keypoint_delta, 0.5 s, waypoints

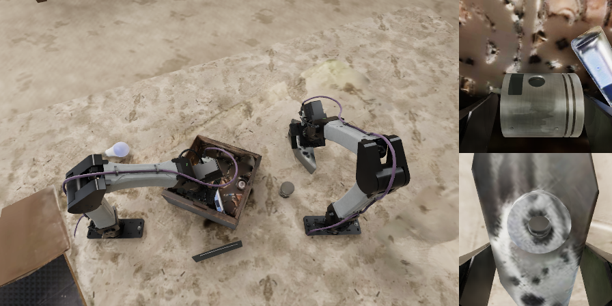R 302 884 488, -1 92 39, 100 -2 7, 79. L -125 878 268, 8 97 21, 93 0 -36, 84. Camera 919, -1 89 46, 100 1 0

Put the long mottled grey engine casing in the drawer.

R490390494518499498469500504 L499394485479498508533498499
